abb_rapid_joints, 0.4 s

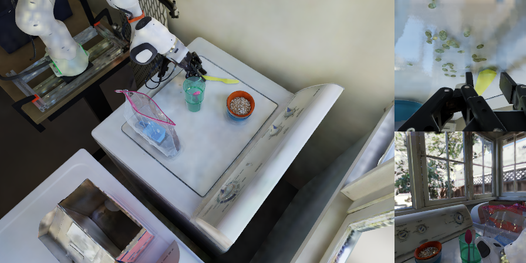R joints 47 31 -19 -139 -17 211 14, 531 330 22, 55 35 -76, -57 82 -3, 35. Camera 1019 -249 984, -30 33 -89, 74 67 0
MoveAbsJ [46.8,30.9,-19.5,-138.7,-16.7,211.1,14.1], vmax, fine, tool0;
g_MoveTo 35.4;

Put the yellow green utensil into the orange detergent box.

MoveAbsJ [47.4,30.9,-19.6,-138.9,-15.6,210.7,13.8], vmax, fine, tool0;
g_MoveTo 0.0;
